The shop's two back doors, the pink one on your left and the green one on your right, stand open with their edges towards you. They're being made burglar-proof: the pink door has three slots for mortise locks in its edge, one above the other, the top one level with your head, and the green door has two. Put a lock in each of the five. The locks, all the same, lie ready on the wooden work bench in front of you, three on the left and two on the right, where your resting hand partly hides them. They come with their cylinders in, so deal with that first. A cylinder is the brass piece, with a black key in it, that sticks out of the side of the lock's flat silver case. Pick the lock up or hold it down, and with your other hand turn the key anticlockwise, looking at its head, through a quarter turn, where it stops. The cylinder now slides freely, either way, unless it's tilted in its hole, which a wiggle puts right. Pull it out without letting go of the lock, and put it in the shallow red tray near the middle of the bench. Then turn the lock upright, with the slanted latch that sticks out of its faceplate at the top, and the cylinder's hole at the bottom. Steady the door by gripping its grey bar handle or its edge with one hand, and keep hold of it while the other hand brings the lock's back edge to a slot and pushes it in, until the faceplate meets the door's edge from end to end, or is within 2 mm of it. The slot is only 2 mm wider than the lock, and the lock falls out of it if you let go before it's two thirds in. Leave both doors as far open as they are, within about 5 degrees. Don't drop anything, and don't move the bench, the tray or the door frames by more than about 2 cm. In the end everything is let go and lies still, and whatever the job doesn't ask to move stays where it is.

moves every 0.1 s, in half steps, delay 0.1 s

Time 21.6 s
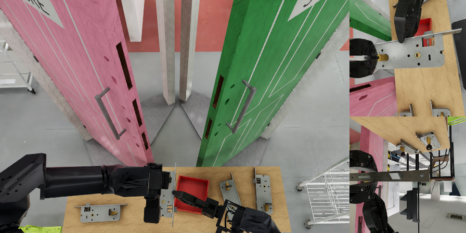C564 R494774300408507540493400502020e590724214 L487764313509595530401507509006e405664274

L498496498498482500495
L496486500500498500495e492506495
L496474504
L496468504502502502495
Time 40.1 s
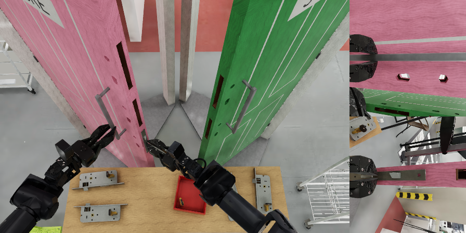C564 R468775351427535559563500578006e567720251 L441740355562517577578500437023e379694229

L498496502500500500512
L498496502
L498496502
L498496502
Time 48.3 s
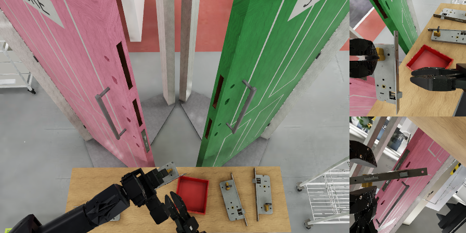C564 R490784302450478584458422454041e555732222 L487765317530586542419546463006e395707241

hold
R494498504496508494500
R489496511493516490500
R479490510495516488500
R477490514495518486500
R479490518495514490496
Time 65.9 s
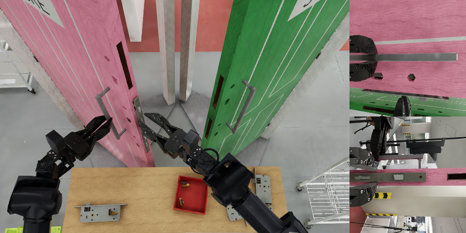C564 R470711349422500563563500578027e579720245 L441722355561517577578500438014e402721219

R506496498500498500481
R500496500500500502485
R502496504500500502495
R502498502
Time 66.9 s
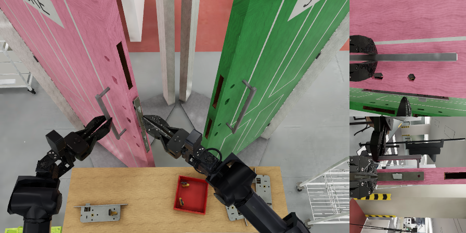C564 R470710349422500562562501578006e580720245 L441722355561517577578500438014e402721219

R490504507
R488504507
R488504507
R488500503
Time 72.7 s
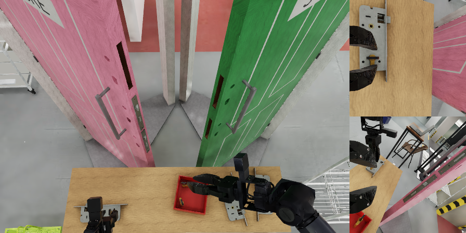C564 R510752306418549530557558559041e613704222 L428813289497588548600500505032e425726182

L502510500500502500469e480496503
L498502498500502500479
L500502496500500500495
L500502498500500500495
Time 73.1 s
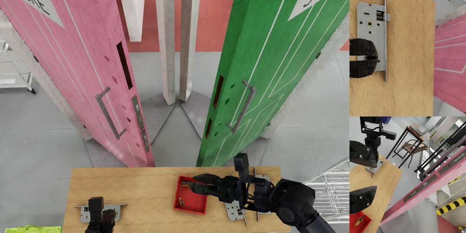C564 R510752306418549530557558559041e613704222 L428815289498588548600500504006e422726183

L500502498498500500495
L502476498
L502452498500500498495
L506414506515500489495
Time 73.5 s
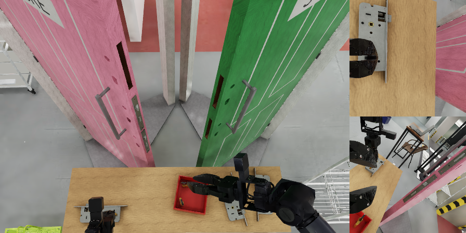C564 R510752306418549530557558559041e613704222 L428813288498589546600501504006e422725181

L509386509525498480495e476466440
L518384501532508474495e454442421
L520386503540518473495
L526408500545532479495
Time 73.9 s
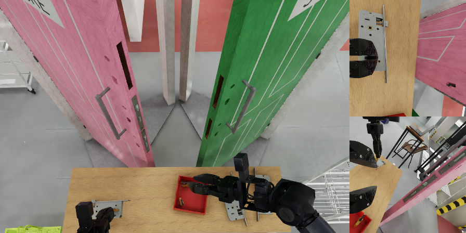C564 R510752306418549530557558559041e613704222 L433792289514578561599483498006e417718171

L532432498545544485495
L536454497544548495495
L542464499544548499495
L550468504548548500495
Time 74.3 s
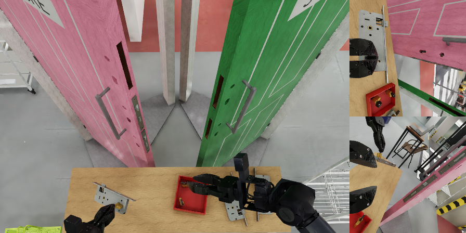C564 R510752306418549530557558559041e613704222 L440779289542553574590481462006e407708163

L549470510550548502495
L549474516551546508495
L550474522553542510495
L556476522555540512495
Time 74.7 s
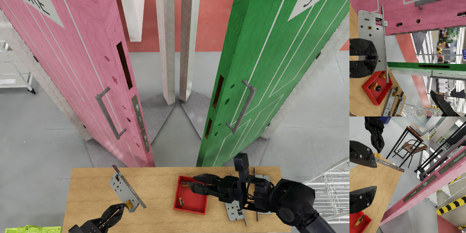C564 R510752306418549530557558559041e613704222 L450775289566530569572503430006e405712171

L558478520555540516495
R484508505 L564480519555538518495
R471518510 L566480521558534520495e529546594
R457530513 L574482529556532522495
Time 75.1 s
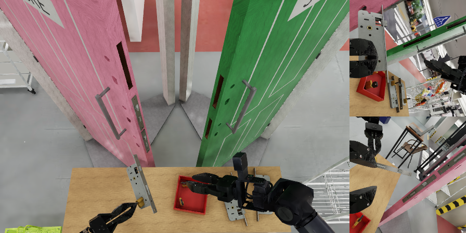C564 R508753307418549530557558559041e611706223 L463774290582516555546540420006e408721187

R449534516 L579482536554530524495
R453530513 L566478549543522519495
R463524511 L554476556531514514495
R482516507 L529476542516506505495
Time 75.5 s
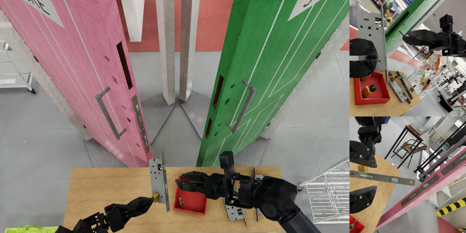C564 R499758310418549530556558559041e604712227 L477775295589517542520568430006e413727202

R494508500 L512474521508502497495
R502504500 L501480510
L502484506
L501482508
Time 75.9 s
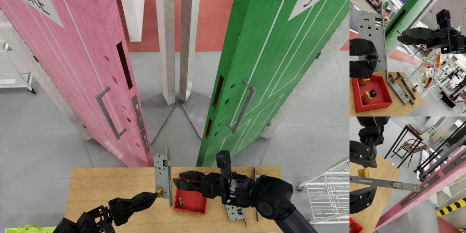C564 R497759310418549530556558559041e602713228 L479774297590517541518571432006e415728206

L501482508
L500484506
L500490504
L500494502
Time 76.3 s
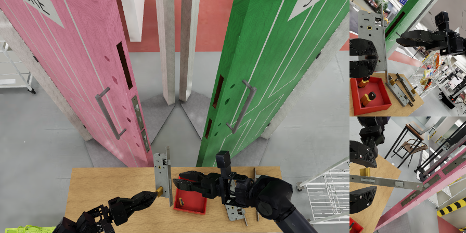C564 R497759310418549530556558559041e602713228 L480772298590516541518572433006e415728206

hold
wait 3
R492514505492504503500
R483530511482508505500
R475532512482506507500
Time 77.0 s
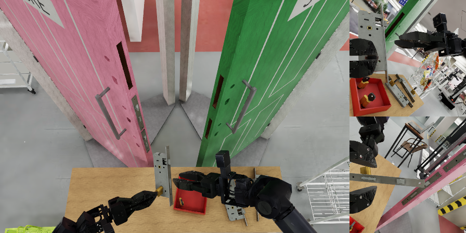C564 R497761311419550530557560555041e601714229 L479772298590515541519572433006e415728206

R475526514488504505500
R473520512494502502491
R469518510498500502491
R480510505500500500460
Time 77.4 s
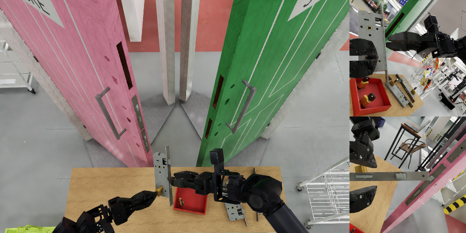C564 R492767313418550528557566550037e595718232 L479772298590515541519572433006e415728206

R492502503500500500465
R498496502500500502475
R498498502500500502481
R498498502500500500481
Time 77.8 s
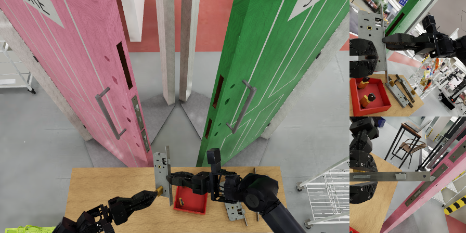C564 R490768314418550528557566550020e594718233 L479771298590515542519572433006e415728206

R500498502500500500481
hold
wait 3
L502498502486496497495
L502496506471492494495
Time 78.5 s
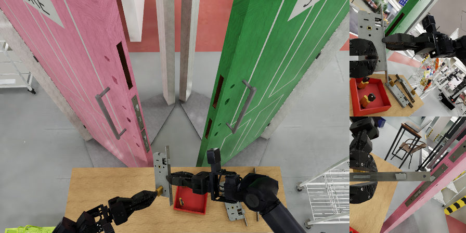C564 R490767314418550528557566550020e594718233 L479771299590516542519571432006e415728205

L504498506459486491495
R498500496 L504498504453482489495
R498500494 L502498504449476486495
R496498494 L502498502447470484495
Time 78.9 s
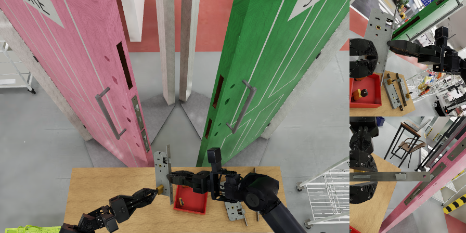C564 R491768315418550529557565550020e594718233 L480770301586522546532546418006e417727195

R496498494 L502500500450460474495
R494498494 L500498496457454465495e529486428
R496500494 L500500496459452463495e525482434
R498500494 L502502496459454465495
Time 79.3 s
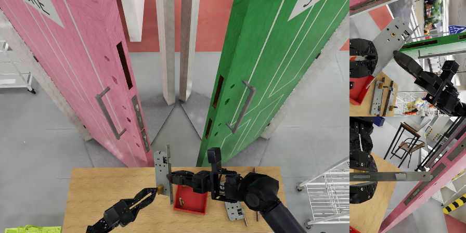C564 R490767315418550529557565550020e594718233 L480770302575523562562508422006e424725181

R498502496 L502502496459452463495
R498500496 L500500496459452463495e546482448
L500500496461454465495e533482459
L502500496464458469495
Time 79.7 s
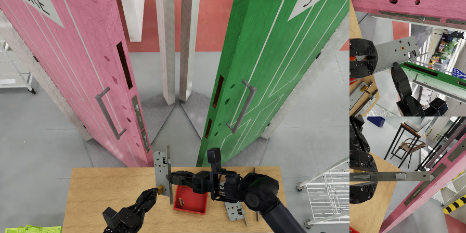C564 R490767314418550528557565550020e594718233 L479770303556527578582468452006e433722170

L502500498470466474495
L500498498478474480495e521492486
L496492494491488491495e475494492
L493486490
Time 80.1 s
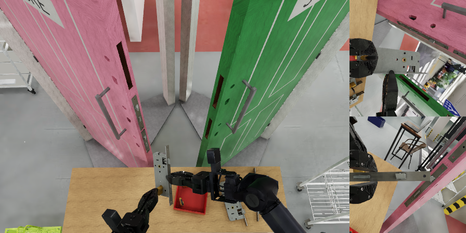C564 R490767314418549528556566550020e594718233 L479770302542534584582447480006e440720166

R504502504 L487480487502504504495
R506506506 L485476483e445486488
R506506506 L483472481e433482487
R506506506 L482472479
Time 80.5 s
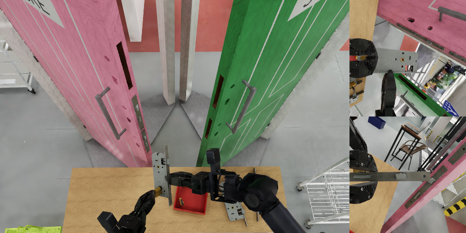C564 R490767313418550528556566550020e593718233 L475766300542534584583447480006e433718164

R500496504 L495490482
R496488506 L499510486e484492497
R496488506 L503512490e486498501
R496490506 L507510489
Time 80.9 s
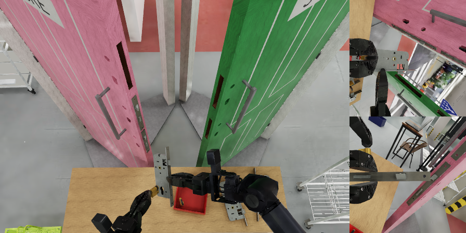C564 R490769313418551527557566549020e594718232 L473762299542533585583448480006e427716162

R498492504 L507512491
R500496502 L507512491
L505510492
L504506496
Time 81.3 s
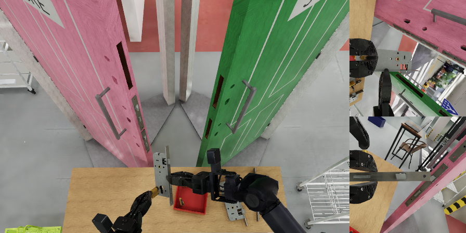C564 R490768314418550528557566550020e594718233 L473763298542534584583448479006e426716162

L502504498
hold
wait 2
R524490494
R547478489
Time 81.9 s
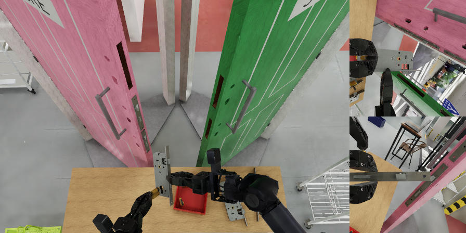C564 R491767313418550528556566550020e595717232 L474764298543534584583448479006e425716163

R579468486508502497490 L516510503503516508495e448506530
R593460481516504497490 L532520506503532518495e426514554
R601456481538510495490 L547528513504548530495
R603454478556512494490 L561528518504556534495
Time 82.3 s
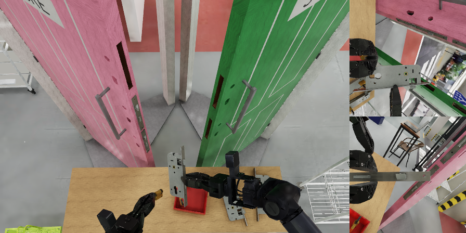C564 R507760312419547535559560554020e606710223 L479768297552538576583456465006e417717170

R596460469564512491490 L562530524507560538495
R590466471566514491490 L564530525507562538495
R586468474562514491490 L566530527507564538495
R591472477560516492490 L566528529507564538495
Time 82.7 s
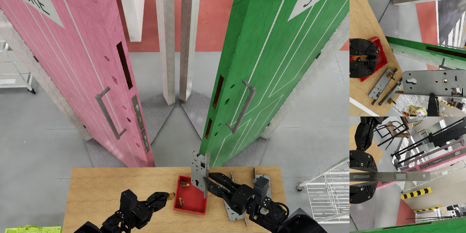C564 R526749309426528561567526570020e616700201 L492777299569553549568476431006e406722195

R577480484550514494490e469514430 L566528529509564539495
R561490487538512495490e466524450 L568530527509564539495
R536498497518508497490 L568530527507564538495
R516502501504504498490 L572530527507564538495
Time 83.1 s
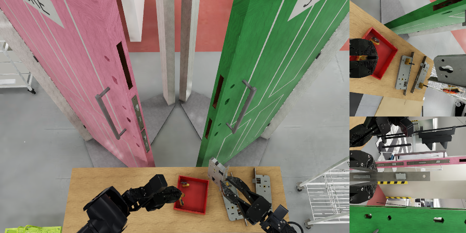C564 R539744306432508573573501568020e612701188 L504785302567572519534493406006e407721228

R504502502 L568542527507562538495
L566556523507560536495
L541574519506540524495
L523586514503520514495
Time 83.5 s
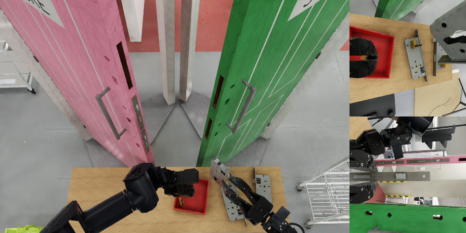C564 R540744306432508573574500568020e612701188 L517796305551586496493500400006e423714253

L502586502499506508495
L504566498
L504546500
L502536498
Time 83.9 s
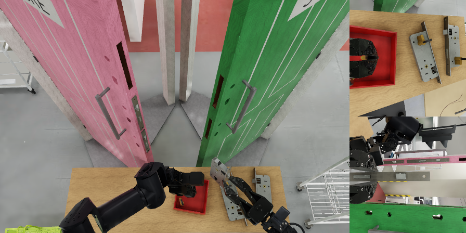C564 R540745306433508573574500568020e612701188 L518811306547588494487500401006e433715256

L506516498500500498520
L504504500502500500520
L502502498500500500517
L504500498500500500508
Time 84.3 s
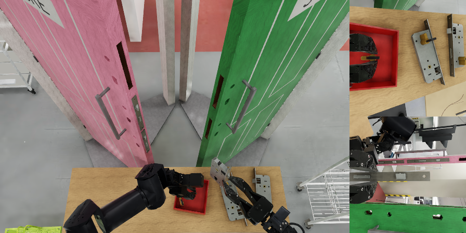C564 R540745306433508573574500568020e612701188 L518814306547588494487500401020e435715256

hold
hold
L504500500
hold
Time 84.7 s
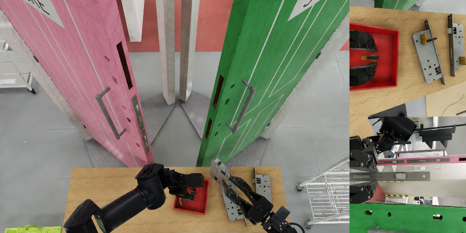C564 R540745306433508573574500568020e612701188 L518814306547588494487500401025e435715256

hold
hold
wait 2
L500472500
L500446500
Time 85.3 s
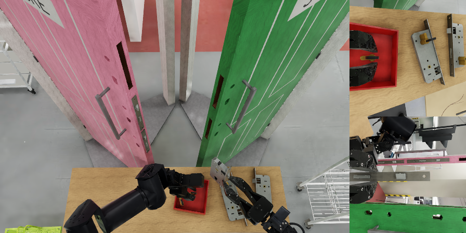C564 R540745306433508573574500568020e612701188 L519813306546588494487500401025e434715256

L491408509502498496500
L479386516503494492500
L450384528509484485500
L430390533511478479500
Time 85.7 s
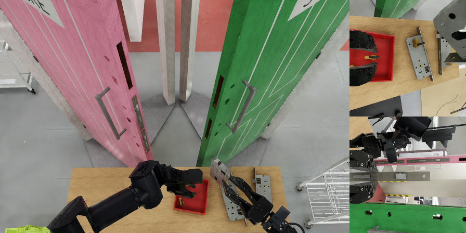C564 R540745306433508573574500568020e612701188 L516795307550586496491501400025e423713255

R484470507 L408404535508474477500
R469442514 L408406535510474477500
R453408519 L408406535510472477506
R447400520 L408406533510472475506
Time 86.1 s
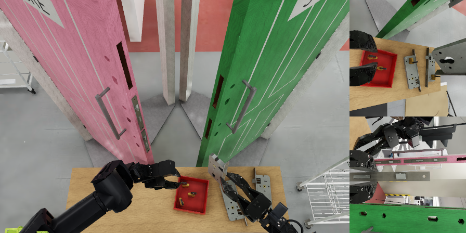C564 R537738308433509574574500567020e614698189 L500775314563577512509508401025e403710244

R441390520 L406406535510472475506
R439386522 L404408535510472477500
R440380524 L406408535510474477500
R440380524504496502490 L404408533510474477500
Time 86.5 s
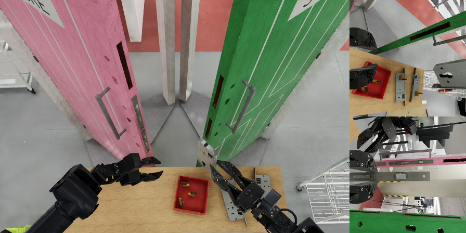C564 R526718313433510574574501567020e619694196 L483756321571563530530512405031e389706231

R439380522504496502490 L404410533510472477500
R440380524 L404408533510472477500e471482436
R437380523506498500490 L406410531508474477506e480486439
R440380524506498500490 L406408531510474477506
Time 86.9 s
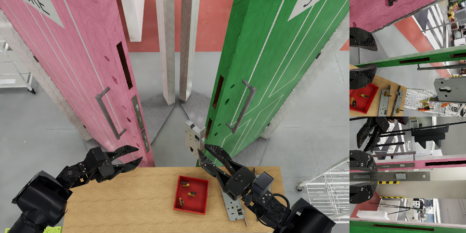C564 R515696319433510574574501567020e620694211 L465737328574547548549511414032e381701218

R440380524506496500490 L404408533510472477506
R440378526506496500490 L406410533508472477500
R442376526 L410410535510474477505
R444378530 L414410536510474477500
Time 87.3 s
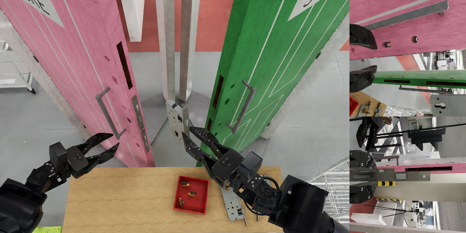C564 R503675323432510573573501568020e615696234 L446718335570531564566506425038e379700210

R444380530 L431424545509476479500
R444382532 L450432556509478483500e522530520
R444402536 L492460561505488490496e525530544
R447424542 L525482562504496494500
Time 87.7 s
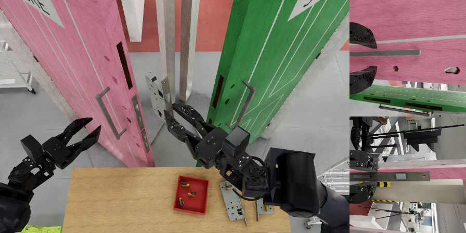C564 R491653329432508572573500569020e602691259 L435705344562519576577500437041e382703210

R453466544 L540500555502500498494
R459490543 L540504549
R478504526 L524500528502500500462
R493502509 L509498509500500500464
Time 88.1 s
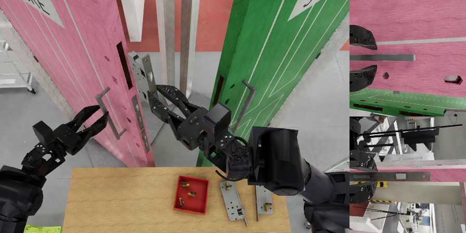C564 R483646336432508573573499569020e593686270 L441704354562517577578500438032e386707220

L500498502500500502473
L502498500500500500487
L500498500500500500487
L500498500500500500487
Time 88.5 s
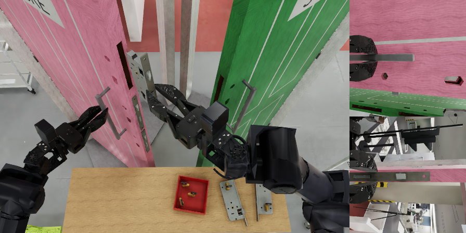C564 R482646337432508573573499569020e592686271 L441704355561517577578500438014e386707221

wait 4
R494500506
R489500511
R485502513
R483502513
R487502511
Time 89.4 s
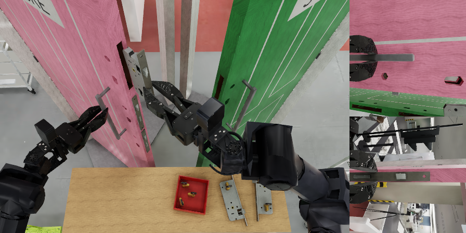C564 R480646339432508573573499569020e590685272 L441704355561517577578500438014e386707221

R490500507
R494500504
R494500504
R494502502
